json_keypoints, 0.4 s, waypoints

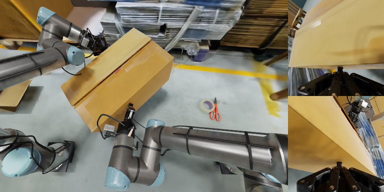R 253 66 338, 92 -3 -39, 36 -36 86, 0. L 598 213 364, 11 -69 -72, -53 57 -62, 0. Camera 74 -8 854, 41 1 -91, 1 -100 -1
{"right": {"points": [142.3, 70.1, 385.4, 249.1, 70.0, 329.6, 256.2, 62.8, 346.9]}, "left": {"points": [585.0, 295.9, 450.1, 592.3, 219.1, 357.7, 603.0, 207.7, 370.2]}}

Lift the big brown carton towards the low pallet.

{"right": {"points": [149.3, 80.4, 386.0, 255.8, 86.1, 330.0, 263.5, 79.2, 347.6]}, "left": {"points": [572.0, 329.5, 451.9, 583.7, 252.7, 359.9, 595.0, 242.0, 372.5]}}
